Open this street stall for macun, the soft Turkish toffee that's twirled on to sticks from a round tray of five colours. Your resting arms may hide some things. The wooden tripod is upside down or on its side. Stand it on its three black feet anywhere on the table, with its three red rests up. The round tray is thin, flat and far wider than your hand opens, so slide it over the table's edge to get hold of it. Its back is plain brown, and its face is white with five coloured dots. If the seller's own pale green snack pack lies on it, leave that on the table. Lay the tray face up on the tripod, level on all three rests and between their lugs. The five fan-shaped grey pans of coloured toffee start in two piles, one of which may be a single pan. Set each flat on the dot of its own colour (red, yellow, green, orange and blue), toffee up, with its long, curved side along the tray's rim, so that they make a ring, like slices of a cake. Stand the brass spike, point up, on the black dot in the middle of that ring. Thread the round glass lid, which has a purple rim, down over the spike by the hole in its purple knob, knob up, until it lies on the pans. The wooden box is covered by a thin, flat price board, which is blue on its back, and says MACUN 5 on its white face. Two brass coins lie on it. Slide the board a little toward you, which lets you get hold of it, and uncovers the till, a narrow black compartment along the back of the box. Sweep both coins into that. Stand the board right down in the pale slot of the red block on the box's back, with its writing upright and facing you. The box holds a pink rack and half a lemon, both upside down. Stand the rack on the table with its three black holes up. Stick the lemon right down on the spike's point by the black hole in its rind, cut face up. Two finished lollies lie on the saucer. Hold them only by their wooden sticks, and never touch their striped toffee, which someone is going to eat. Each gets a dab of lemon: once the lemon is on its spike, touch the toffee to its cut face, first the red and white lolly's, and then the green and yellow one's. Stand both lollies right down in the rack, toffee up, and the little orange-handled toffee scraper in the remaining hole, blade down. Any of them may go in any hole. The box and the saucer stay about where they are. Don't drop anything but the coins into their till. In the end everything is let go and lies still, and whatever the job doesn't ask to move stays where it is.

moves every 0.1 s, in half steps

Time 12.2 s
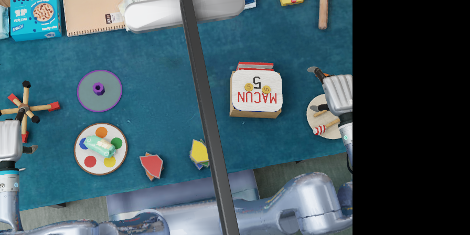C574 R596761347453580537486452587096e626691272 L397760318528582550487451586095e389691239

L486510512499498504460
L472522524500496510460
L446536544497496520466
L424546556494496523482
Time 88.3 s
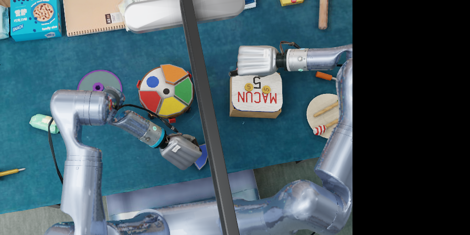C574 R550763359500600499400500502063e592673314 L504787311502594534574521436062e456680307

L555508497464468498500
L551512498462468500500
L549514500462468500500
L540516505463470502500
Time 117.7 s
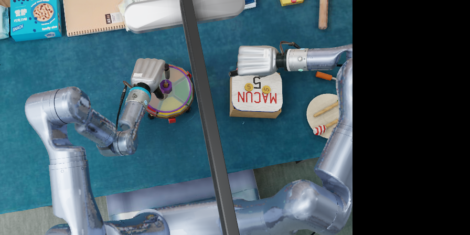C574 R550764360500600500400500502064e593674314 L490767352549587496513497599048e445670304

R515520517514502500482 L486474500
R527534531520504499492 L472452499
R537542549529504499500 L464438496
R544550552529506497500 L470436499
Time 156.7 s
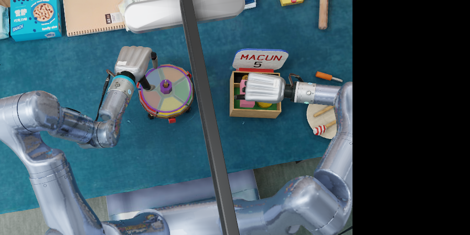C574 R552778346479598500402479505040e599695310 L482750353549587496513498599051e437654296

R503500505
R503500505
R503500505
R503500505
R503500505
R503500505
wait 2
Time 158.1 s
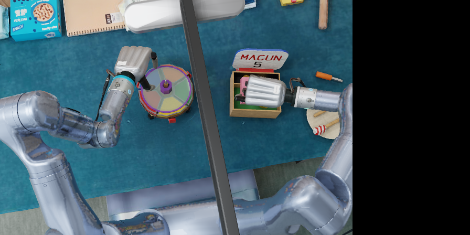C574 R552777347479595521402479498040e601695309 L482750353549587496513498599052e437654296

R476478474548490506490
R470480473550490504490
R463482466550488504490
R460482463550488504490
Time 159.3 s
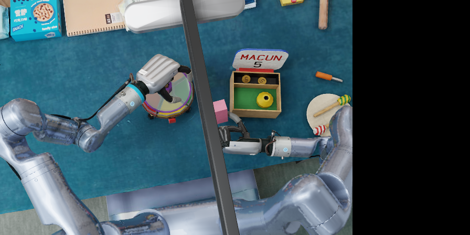C574 R529768326458518589410507456040e602714301 L504749342567571477554475581052e424673299

R461492469550486504490e487542482 L532506491505546497500
R464494474550486504490 L530506489502548500500
R473494481538490504490 L524508490499548504500
R482494487526492504490 L525508484497548504500
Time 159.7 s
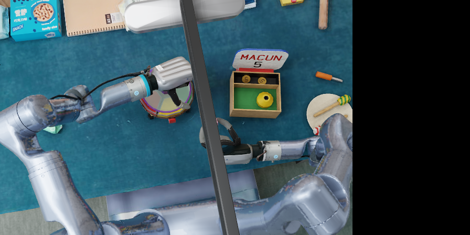C574 R523768321451489586414521453040e598721299 L512750336555568451579476556052e429677302

R491494494512496502490 L521510481495546505500
R494496497 L521512473493548505500
R498496498 L515510480495538503500
L510508489500526502500
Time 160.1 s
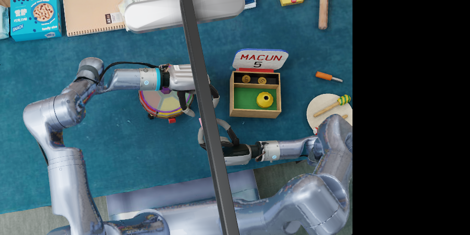C574 R522767321450487585414521453040e598722299 L516752329536564432593481532052e441683306

L502504498502512502500
hold
hold
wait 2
L506508489
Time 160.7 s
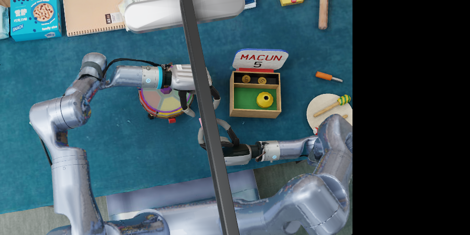C574 R522767320450486585414521453040e598722299 L516753329533565432594482529052e443685306

L512518478498502500500
L515524472
L514524476
L511516480
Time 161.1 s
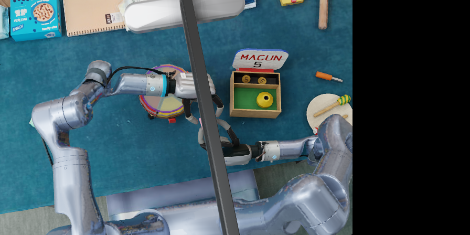C574 R522767320450486585414521453040e598722299 L519757324532565431595482527052e444686306

L509514481
L506508491498500500476
L501504496498500500476
L500500500500500500491
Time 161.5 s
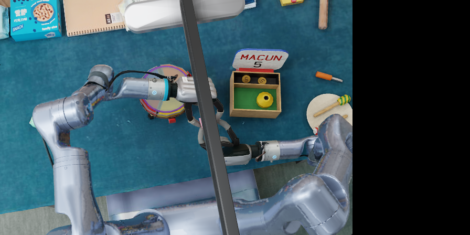C574 R522767321450486585414521453040e598721299 L520758323532565431594482528039e444687306

L500500500500500500491
L500500500500500500491
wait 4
R500500500500500500520
R500500500500500500520
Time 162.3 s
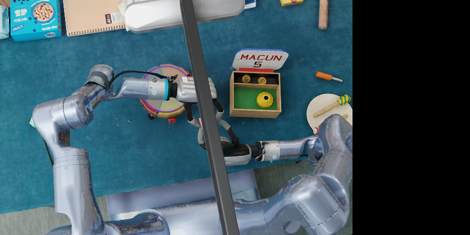C574 R522767321450486585414521453042e598721299 L520758323532565431595482528039e444687306

R500500500500500500510
hold
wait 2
R508502487
R514504476
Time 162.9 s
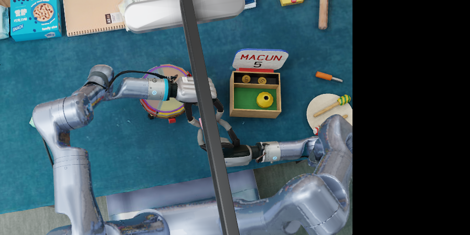C574 R522767319450486585414522453049e599722298 L520759323532565431595482527039e444687306

R530508452
R541510438502500502500
R579482442 L500502500506498501490
R609452455 L500502500514494502490
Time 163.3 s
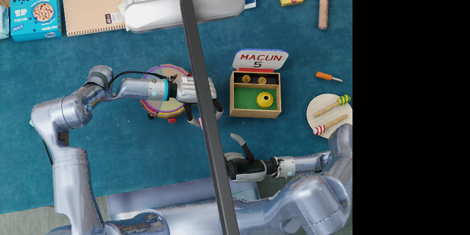C574 R535765308449484585414521453049e605721292 L519759323533568434594482528039e443685306

R625440468498500500500 L503504496524492504490
R623440470496498499500 L504506490532492505490
R597456476 L503512480533494508490
R570470479498502500500 L504518474533496510490
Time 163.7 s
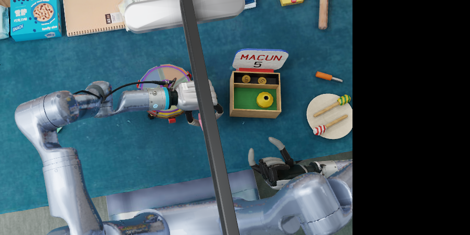C574 R555755303449486585415521452049e613713287 L519761324532583455594479528039e438679305

R535486487 L503528472535502512490
R513496496 L499534469536506514490
L497544467540512515490
Re508496487 L498550465540516515490
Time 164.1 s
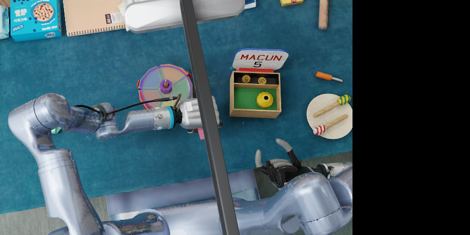C574 R559754302449486585415521452049e615712285 L519768321521596483597482517039e434680304

Re508496487 L496556465538518512490
L493558468540518513490e481560493
L490562474542514513490e478570488
L492560474539510509490
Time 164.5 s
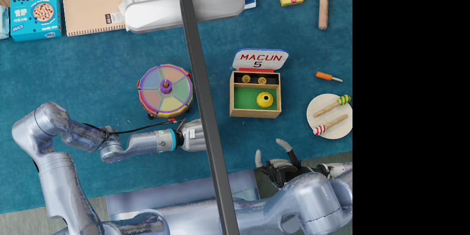C574 R559753302449486585414521453049e616712284 L517782315510598519600491497039e431693302

L492558476541508509490
L487560484543506509490
L490552486534502506490
L491546492525500506490
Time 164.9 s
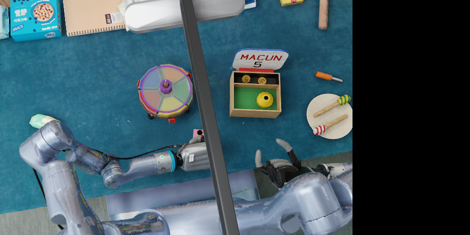C574 R560754302449486585414521453049e616712284 L515793312505589546600499491039e429709297

L494538499514498502490
L498536500
Re506496489 L497528504
Re508496489 L497520504
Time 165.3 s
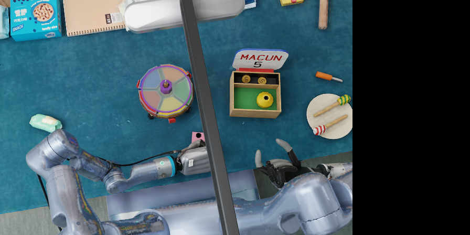C574 R560754302449486585415521452049e616712283 L515800312504587549600500492039e430715295

L500510502
hold
hold
hold
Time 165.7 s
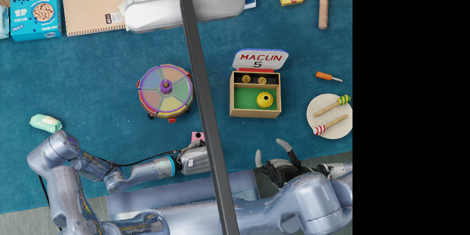C574 R560754302449486585414521453049e617712282 L515801312504587549600500492039e431716294

L500500500500502500521
L500500500500502500521
L500500500500500500511
L500500500500500500505
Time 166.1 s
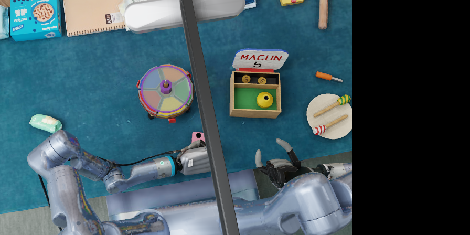C574 R560754302449486585414521453049e617712282 L515801312505587549600499491048e431716295

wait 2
R501504508492506499508 L499488494
R503510517482510497508 L498478488
R507516532468518497506 L500464478496498497500
R507520544460526497500 L498454473494498497500
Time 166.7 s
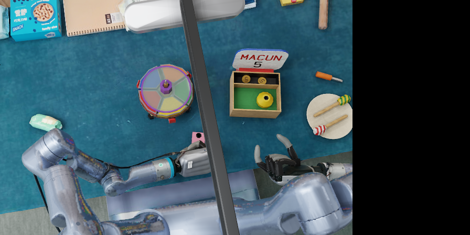C574 R560756306458503591410514458053e618708282 L514795310504587549600499492048e428713295

R507522554456528497500 L497444481481494483500
R507524558454528494500 L491438492468488470500
R506522562455528492500 L483434517469486468500
R504522563454528494500 L482434525469488468500
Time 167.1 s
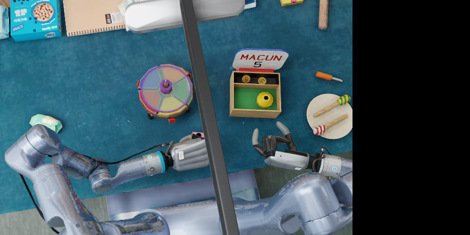C574 R561761317475533591404506472053e620700284 L512784308518593531598481501048e422706295

R503522565454526494500 L477434539471488469500
R503524565454526494500 L476436547471488469500
R503522567455528492500 L475436555473488469500
R501524565455528492500 L475436555473488469500
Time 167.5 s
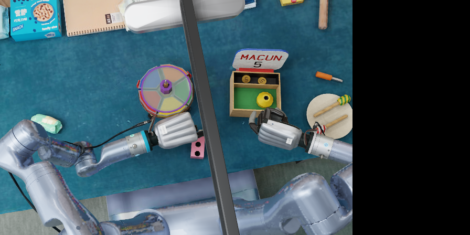C574 R562767332496568574400503492053e617687292 L507769317541591508589458520048e418697295

R502522561455528490500 L474434559473488469500
R503524557453528490500 L474434559473488469500
R503524553455528492500e466444531 L474434559473488469500
R502524549457528493500e465450529 L473436554472488471500
